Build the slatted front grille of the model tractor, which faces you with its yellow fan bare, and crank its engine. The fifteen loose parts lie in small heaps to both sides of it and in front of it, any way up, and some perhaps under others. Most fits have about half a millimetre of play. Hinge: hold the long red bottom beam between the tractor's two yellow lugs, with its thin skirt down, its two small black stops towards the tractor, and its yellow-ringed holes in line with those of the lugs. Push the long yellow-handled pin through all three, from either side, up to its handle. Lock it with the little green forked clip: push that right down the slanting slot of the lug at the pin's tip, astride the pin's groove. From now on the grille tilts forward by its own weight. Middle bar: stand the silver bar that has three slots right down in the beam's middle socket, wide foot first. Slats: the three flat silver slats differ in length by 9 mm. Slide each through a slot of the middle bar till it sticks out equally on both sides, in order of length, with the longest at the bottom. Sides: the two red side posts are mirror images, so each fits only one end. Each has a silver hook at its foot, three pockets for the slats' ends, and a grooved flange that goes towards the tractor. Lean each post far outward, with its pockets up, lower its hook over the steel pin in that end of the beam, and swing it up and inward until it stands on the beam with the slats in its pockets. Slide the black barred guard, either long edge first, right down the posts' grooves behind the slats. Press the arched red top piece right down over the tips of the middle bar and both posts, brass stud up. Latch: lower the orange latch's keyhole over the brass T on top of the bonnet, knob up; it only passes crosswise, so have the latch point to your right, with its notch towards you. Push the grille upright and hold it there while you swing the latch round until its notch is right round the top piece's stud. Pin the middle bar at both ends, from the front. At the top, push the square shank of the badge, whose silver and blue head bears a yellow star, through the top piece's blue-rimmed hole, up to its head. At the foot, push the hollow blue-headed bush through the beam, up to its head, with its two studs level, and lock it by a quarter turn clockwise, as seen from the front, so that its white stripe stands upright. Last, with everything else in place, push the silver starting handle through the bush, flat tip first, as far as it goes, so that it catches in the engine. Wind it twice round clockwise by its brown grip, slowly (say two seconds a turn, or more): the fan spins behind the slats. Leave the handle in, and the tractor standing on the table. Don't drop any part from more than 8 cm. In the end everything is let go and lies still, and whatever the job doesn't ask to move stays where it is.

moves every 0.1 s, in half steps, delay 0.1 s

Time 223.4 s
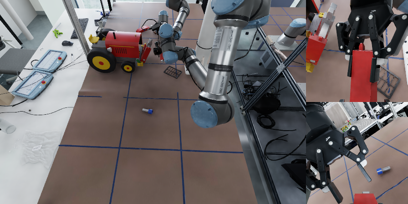C556 R513689484495538408418552526040 L514684472502589546600496504061

R532484540502530450490 L496436374496488506500
R547480560500540428490 L498478426495476512500
R547482598500550412490 L501526516495464520500
R542486628497558404490 L502560588495454524500
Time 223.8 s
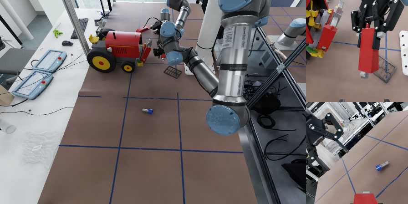C556 R517687490492540409435568535040 L513677458496589545599499510061

R528496663495560400490 L503584640501448528500
R515504687495562398490 L504594672507444530500
R500514706493562400490 L507600690515440529500
R485520717491562402490 L510604698521440529500
